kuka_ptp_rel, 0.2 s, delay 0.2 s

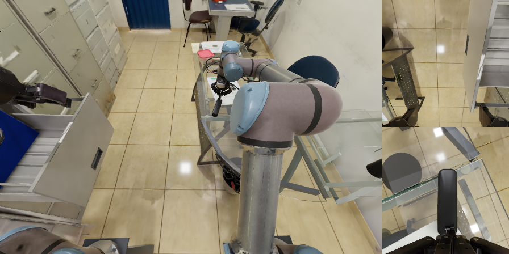R joints 88 -44 65 -111 -90 21, 776 -193 71, 1 0 -100, 37 93 1, 0. L joints 71 -127 112 -101 -82 -16, 370 358 430, 47 -1 -88, 1 100 -1, 88. Camera 75 -4 732, 58 -1 -81, -1 -100 1

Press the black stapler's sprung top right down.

R: PTP_REL {A1 -0.06, A2 0.09, A3 0.28, A4 -0.35, A5 0.00, A6 -0.04}
R: GRIP(0.4)
L: GRIP(87.6)
